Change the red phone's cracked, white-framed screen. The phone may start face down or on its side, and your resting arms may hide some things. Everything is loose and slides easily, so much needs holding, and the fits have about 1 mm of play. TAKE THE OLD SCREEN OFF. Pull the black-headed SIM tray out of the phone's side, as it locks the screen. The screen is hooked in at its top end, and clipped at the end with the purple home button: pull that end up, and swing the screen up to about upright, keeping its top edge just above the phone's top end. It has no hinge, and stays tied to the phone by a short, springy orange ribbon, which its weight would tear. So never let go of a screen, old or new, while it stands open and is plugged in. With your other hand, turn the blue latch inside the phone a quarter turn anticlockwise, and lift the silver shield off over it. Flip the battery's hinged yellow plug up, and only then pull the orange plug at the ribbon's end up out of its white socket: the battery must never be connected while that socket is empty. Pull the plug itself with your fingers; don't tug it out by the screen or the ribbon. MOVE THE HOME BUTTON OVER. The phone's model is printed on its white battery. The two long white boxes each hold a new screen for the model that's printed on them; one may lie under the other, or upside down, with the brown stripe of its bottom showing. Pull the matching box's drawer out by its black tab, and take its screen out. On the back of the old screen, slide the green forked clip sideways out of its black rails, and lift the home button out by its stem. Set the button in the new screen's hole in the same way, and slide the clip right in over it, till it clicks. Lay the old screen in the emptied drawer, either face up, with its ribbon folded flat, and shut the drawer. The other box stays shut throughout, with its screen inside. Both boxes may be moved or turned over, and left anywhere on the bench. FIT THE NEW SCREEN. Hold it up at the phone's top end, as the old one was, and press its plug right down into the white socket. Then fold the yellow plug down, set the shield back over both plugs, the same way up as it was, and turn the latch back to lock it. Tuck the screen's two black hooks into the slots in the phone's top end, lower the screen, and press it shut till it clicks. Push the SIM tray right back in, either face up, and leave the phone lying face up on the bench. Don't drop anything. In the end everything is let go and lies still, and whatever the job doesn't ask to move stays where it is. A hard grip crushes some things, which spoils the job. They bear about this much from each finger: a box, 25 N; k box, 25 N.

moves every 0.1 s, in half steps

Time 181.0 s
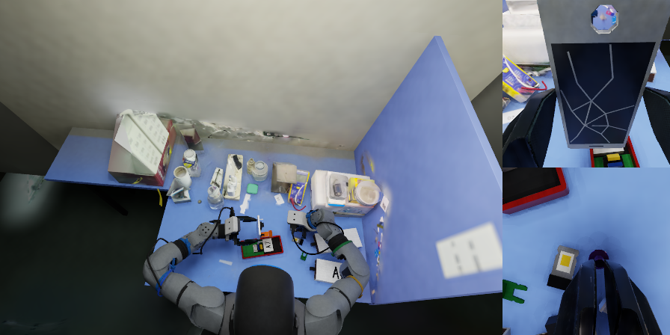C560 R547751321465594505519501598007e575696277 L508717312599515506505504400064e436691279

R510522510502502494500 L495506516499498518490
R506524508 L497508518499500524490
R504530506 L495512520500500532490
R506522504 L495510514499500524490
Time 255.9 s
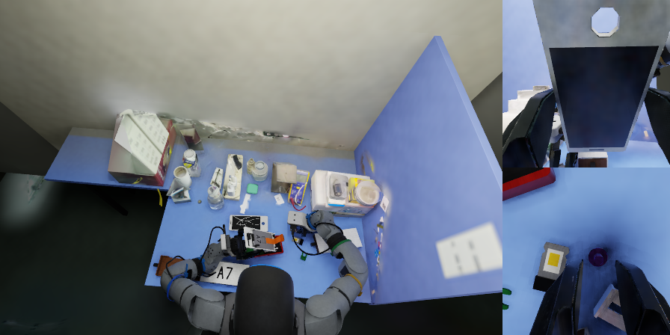C560 R548755322466594507520499598024e574696278 L509708302585448510512500401064e443712274

R498508498
R498506498
R498506498
R500506498
R500504498
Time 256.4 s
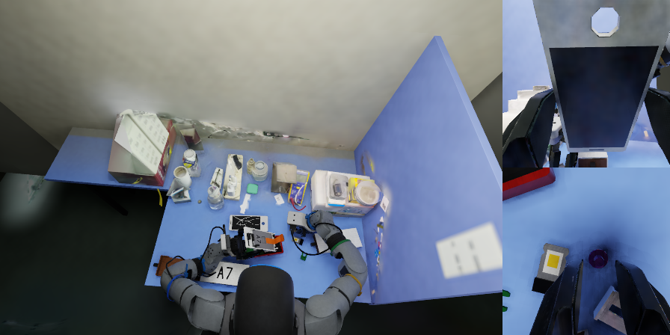C560 R548756322467594507520499598024e574696278 L509708302585448510512500401064e443712274

hold
R500502498498498500481
R500502500498498500481
R500500500500500500491
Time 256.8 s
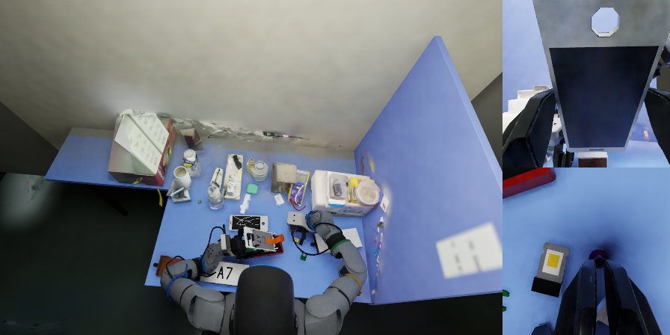C560 R548756322467594507519500598006e574696278 L509708302585448510512500401064e443712274

hold
hold
hold
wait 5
R494468496500498506500
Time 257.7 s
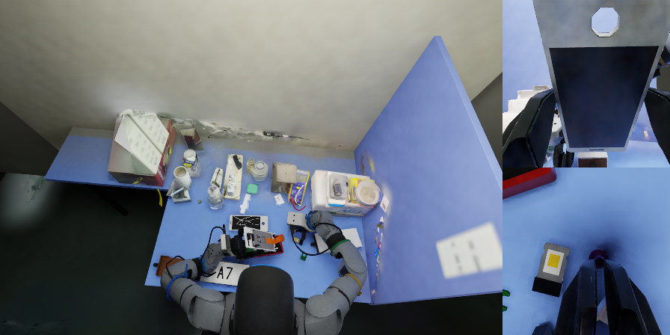C560 R548756322467594507519499598006e575695277 L509708302585448510512500401064e443712274

R488434493500496510500
R471414485501494526500
R447410478502488542500
R439412473500486550500
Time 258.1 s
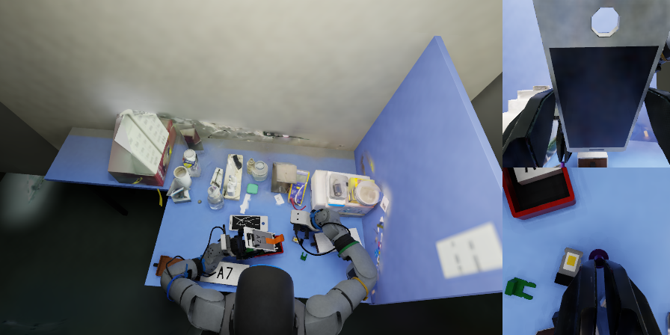C560 R545743319455589506516501599006e579691274 L509708302585448510512500401064e443712274

R439412471502486552500
R439412473502486552500
R441410473502486552500
R441408473502486552500
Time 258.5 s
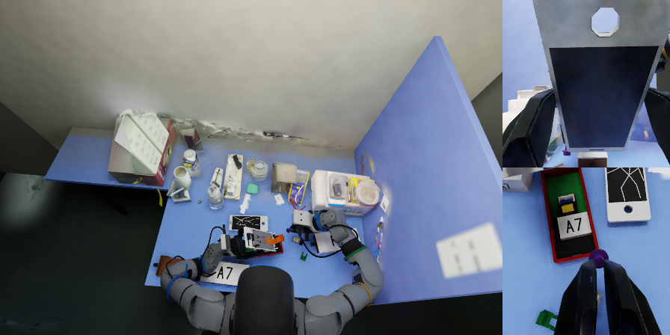C560 R536730314431573502508505600006e582690270 L509708302585448510512500401064e443712274

R445408471502486552500
R445408471504486552500e505514486
R447408470504486552500e501518488
R447406472504486552500
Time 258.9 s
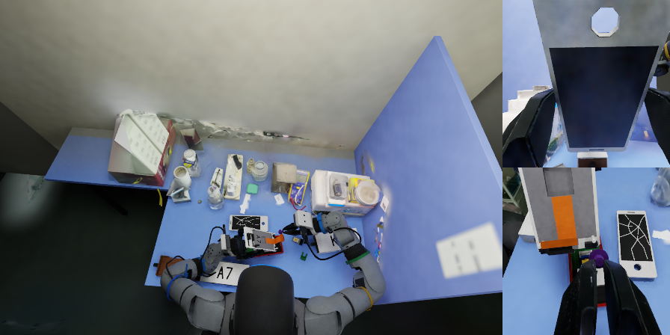C560 R527717309414551498500505600006e583692268 L509708302585448510512500401064e443712274

R449406470504486552500
R448406468503486554500
R448408468503486554500
R438416469502488548500
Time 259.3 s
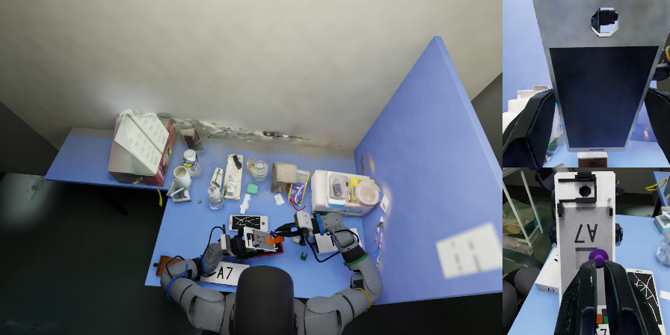C560 R518702304403524491491502600006e582695267 L509708302585448510512500401064e443712274

R430426469502488542500
R445452477499492528500
R465474486499496516500
R480488493500498506500
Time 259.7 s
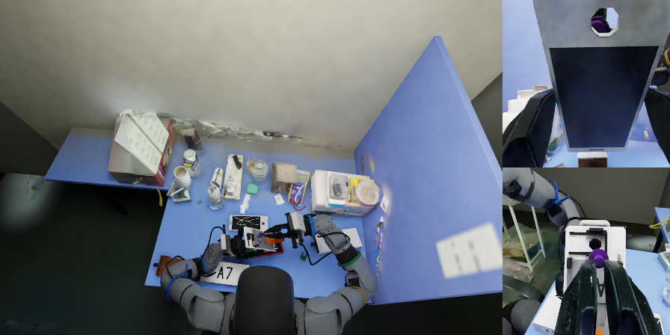C560 R510696301401511488488500599006e580698269 L509708302585448510512500401064e443712274

R482492495
R484494495
R486496495
R488496495
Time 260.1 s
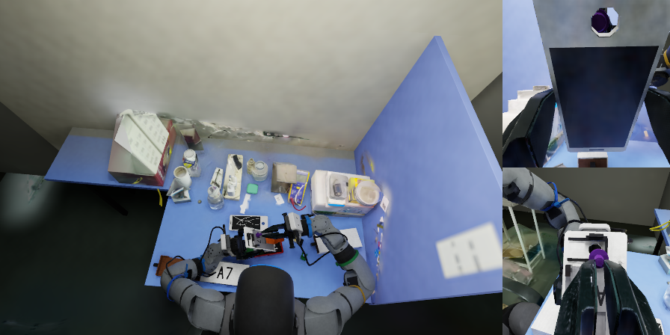C560 R508695301401510488488500599006e579698270 L509708302585448510512500401064e443712274

R488496495
R488496495
R488496495
R488496495
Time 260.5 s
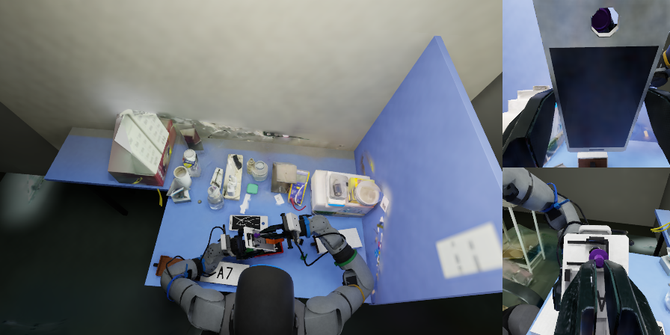C560 R507695301401510488488500599006e579699270 L509708302585448510512500401064e443712274

R488496495
R488496495
R488496495
R488496495
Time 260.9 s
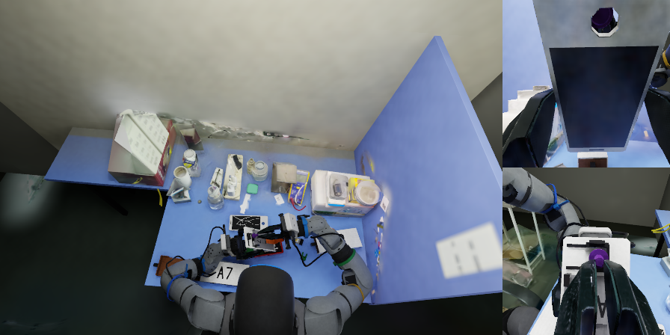C560 R505695301401510488488500599006e578699271 L509708302585448510512500401064e443712274

R488496495
R488498495
R492498494
R494496496
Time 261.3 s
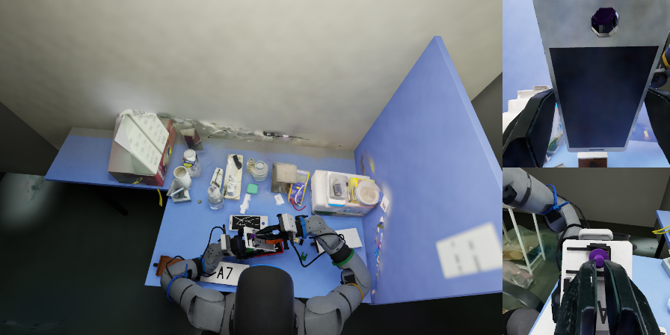C560 R504695300401510488488500599006e578699271 L509708302585448510512500401064e443712274

R496496496
R496496496
R496496496
R498498496
hold
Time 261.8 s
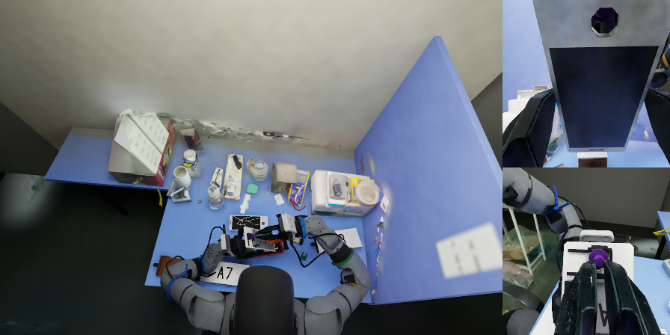C560 R504695300401509487487500599006e578699271 L509708302585448510512500401064e443712274

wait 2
R498502500
R498504500500502502500
R498506500
R498508500
R498510500
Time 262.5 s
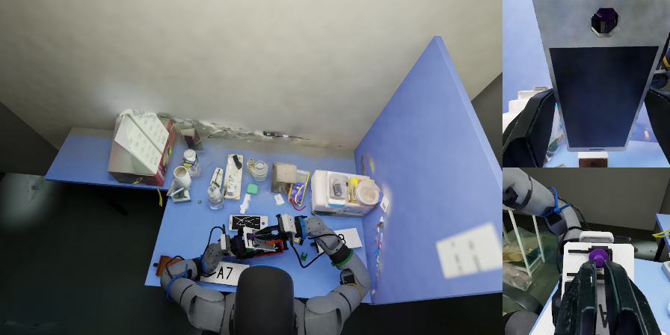C560 R503695300401508487487499599006e577700271 L509707302585448510512500401064e443711274

R500512500
R502512500
R502514500
R500512502
